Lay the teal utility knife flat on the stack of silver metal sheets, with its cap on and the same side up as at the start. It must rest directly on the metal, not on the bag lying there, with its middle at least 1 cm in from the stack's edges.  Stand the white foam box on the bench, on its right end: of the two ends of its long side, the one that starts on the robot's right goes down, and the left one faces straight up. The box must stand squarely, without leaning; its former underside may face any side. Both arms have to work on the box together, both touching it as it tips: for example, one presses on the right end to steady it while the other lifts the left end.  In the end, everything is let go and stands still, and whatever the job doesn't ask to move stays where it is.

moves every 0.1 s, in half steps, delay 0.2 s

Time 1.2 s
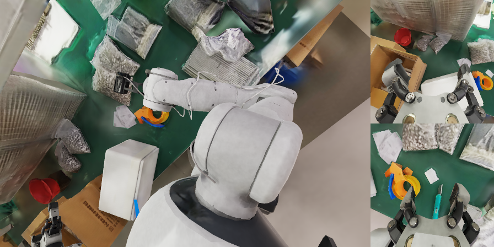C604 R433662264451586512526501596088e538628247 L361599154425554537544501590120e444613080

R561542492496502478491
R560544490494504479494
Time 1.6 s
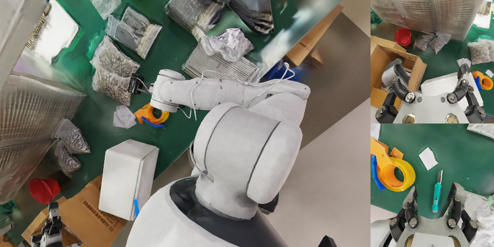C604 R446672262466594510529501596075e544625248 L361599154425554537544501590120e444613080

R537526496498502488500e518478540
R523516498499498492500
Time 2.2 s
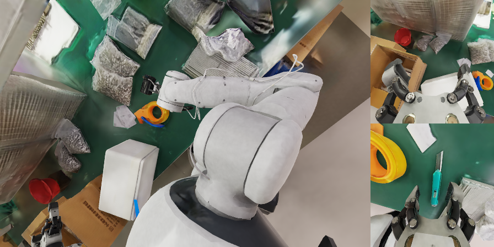C604 R454677261475597508532500595065e548621254 L361599154425554537544501590120e444613080

R513510501502498495500
R514510497500498494500
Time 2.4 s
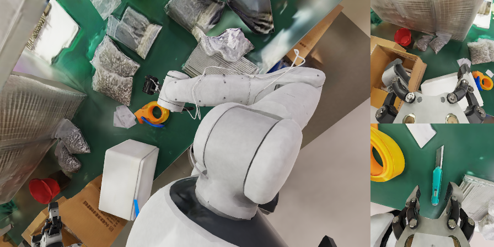C604 R456679261477597508532500595065e548619258 L361599154425554537544501590120e444613080

R512508498
R513508499499500496500e501480536
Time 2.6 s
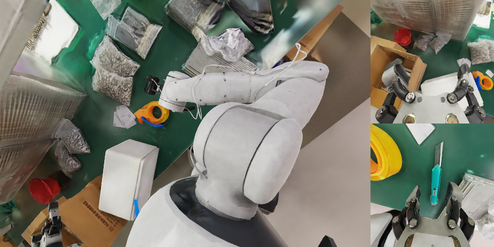C604 R457680260479597508532500595065e549619259 L361599154425554537544501590120e444613080

R509506501e496476546
R503504503
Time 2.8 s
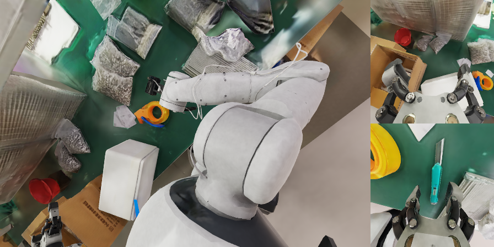C604 R458680260480598507533500595065e549616263 L361599154425554537544501590120e444613080

hold
hold
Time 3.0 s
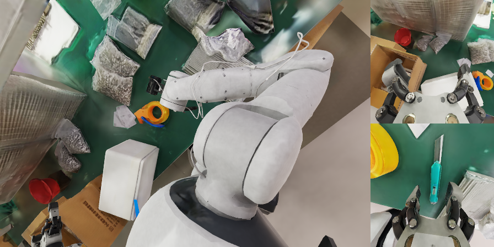C604 R459681260480598507532500595065e549616264 L361599154425554537544501590120e444613080

hold
hold
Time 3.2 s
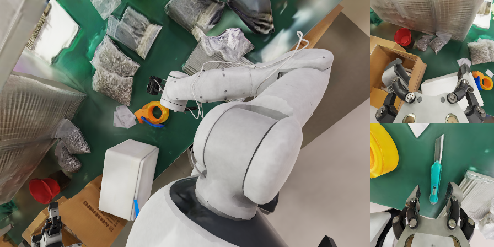C604 R459681260480598507532500595065e549616264 L361599154425554537544501590120e444613080

R503512503500504500482
R506522504500508500482
R510524503499506498489
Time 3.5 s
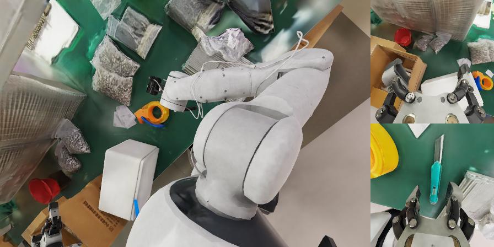C604 R459682261480598508534500594053e549616264 L361599154425554537544501590120e444613080

R507516502499504498500e500486523
R504514499e497484531
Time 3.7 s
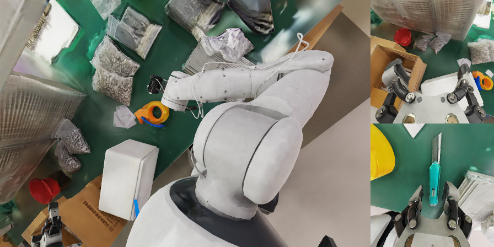C604 R459684261480598508535500594047e549615264 L361599154425554537544501590120e444613080

R503514501
R502514499
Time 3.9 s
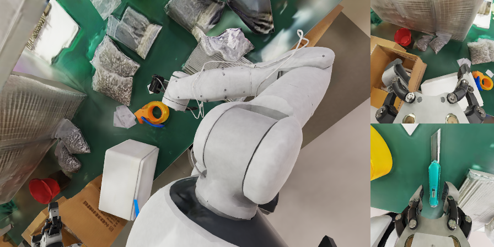C604 R460686261481598508537500593047e549614266 L361599154425554537544501590120e444613080

R500510500
R499510498e496492517
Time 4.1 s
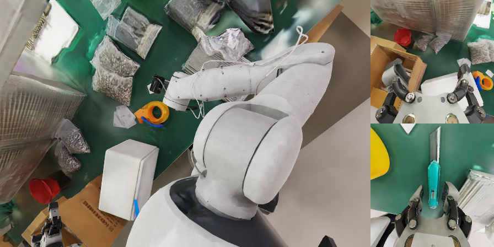C604 R460687261481598508536499593047e548614267 L361599154425554537544501590120e444613080

R499510498e495490521
R503506501502498499460
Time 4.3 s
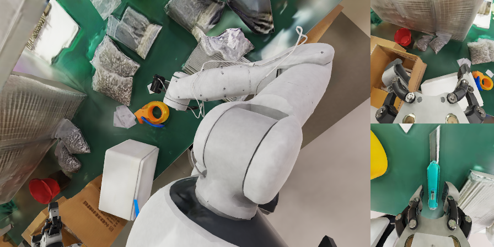C604 R460688261481598508537500593047e548613268 L361599154425554537544501590120e444613080

R502502499500500500460
R500500500500500500467
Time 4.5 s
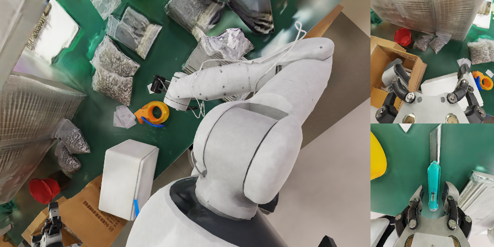C604 R460688261481598508536500593033e548613269 L361599154425554537544501590120e444613080

R500500500500500500473
R500500500500500500473
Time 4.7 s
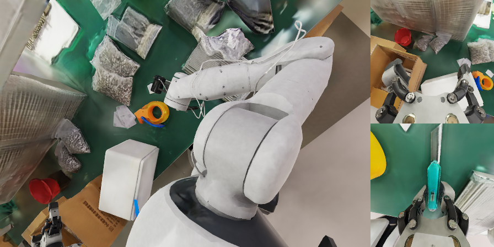C604 R460688261481598508536500593028e548613269 L361599154425554537544501590120e444613080

R500500500500500500473
hold
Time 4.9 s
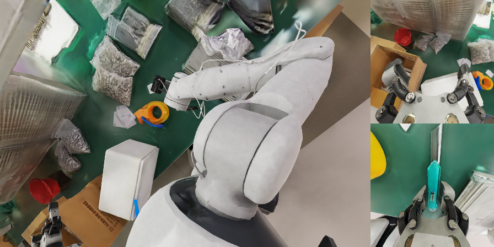C604 R460688261481598508536500593028e548612270 L361599154425554537544501590120e444613080

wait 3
R507474508
R516450513498502501490
R530450523498506501490
R544462526498508501490e541446517
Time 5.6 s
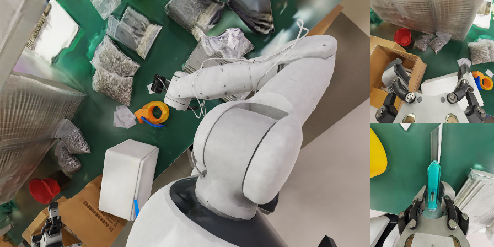C604 R462682263481598507537501593028e551609271 L361599154425554537544501590120e444613080

R554476529499510498490e546442508
R559484531501510497490
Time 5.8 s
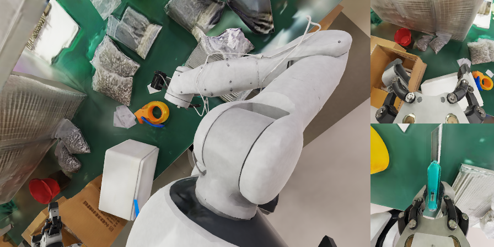C604 R467679265481598507541502591028e555604272 L361599154425554537544501590120e444613080

R560492528499512498490
R561498526499514498490
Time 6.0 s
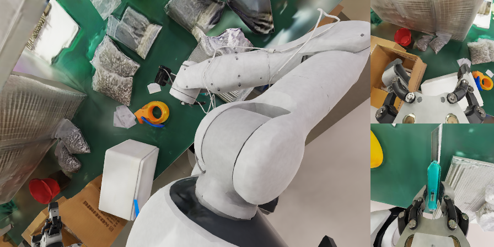C604 R471678268481598508543501590028e559601270 L361599154425554537544501590120e444613080

R563500525500514500490
R562500521500514500490
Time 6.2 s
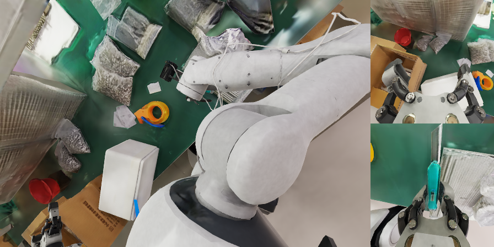C604 R478677271482598508548502588028e566596265 L361599154425554537544501590120e444613080

R542500514501510497490
R533500509502508499490
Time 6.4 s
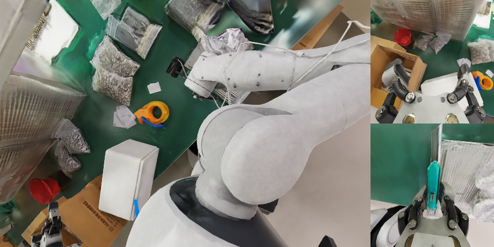C604 R483678273482598509551502586028e568594262 L361599154425554537544501590120e444613080

R534500511503508501490
R538502509500508500490
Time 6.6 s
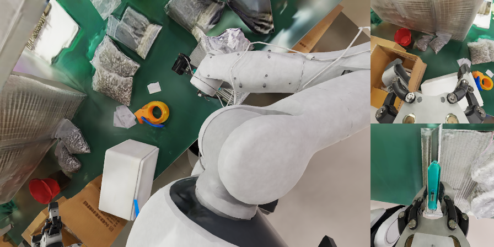C604 R487678274482598510554501584028e572591258 L361599154425554537544501590120e444613080

R526500505
R519506504502504499490
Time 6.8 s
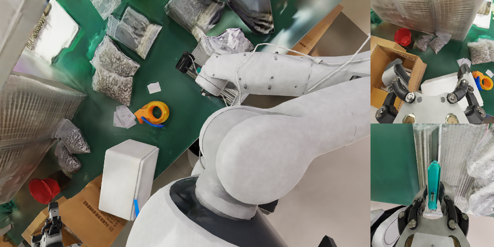C604 R490678275483598511556501583028e573589255 L361599154425554537544501590120e444613080

R514510503
R513512499
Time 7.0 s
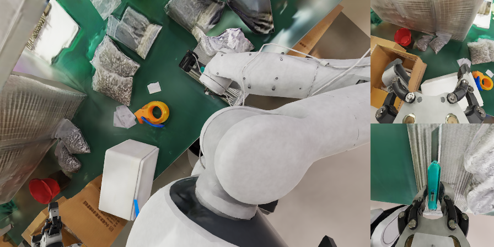C604 R492678275483598512557500582028e574589254 L361599154425554537544501590120e444613080

R511510500500502500490
R511510500
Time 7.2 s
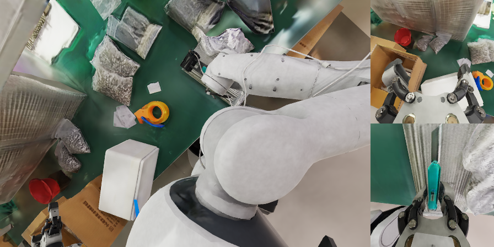C604 R493680275483598512557500582028e575588253 L361599154425554537544501590120e444613080

R511512500500502500490
R510510498
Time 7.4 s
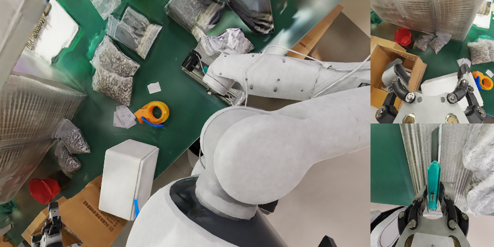C604 R494681276483598512558500581028e575588252 L361599154425554537544501590120e444613080

R506506498
hold
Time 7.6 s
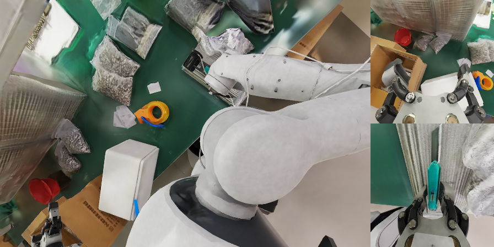C604 R495682275483598512559500581028e575588251 L361599154425554537544501590120e444613080

hold
hold
